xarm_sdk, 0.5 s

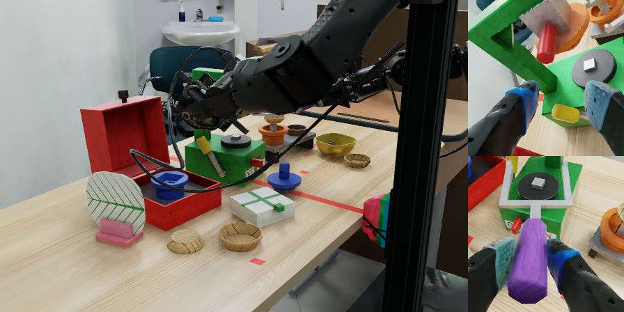R 266 -93 185, 81 44 -37, 47 -88 -1, 20. L 370 95 206, 43 -87 -23, -76 -22 -61, 32. Camera -266 912 470, 56 -75 -34, -80 -60 -1
right.set_servo_cartesian([266.3, -92.7, 185.0, -178.1, -68.0, 26.5])
right.set_gripper_position(177)
left.set_servo_cartesian([370.0, 94.8, 205.6, -110.5, -49.5, -137.6])
left.set_gripper_position(291)

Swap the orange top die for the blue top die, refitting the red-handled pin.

right.set_servo_cartesian([266.9, -93.0, 186.2, -179.0, -68.2, 27.5])
right.set_gripper_position(0)
left.set_servo_cartesian([387.1, 92.2, 211.2, -109.2, -44.9, -144.6])
left.set_gripper_position(285)
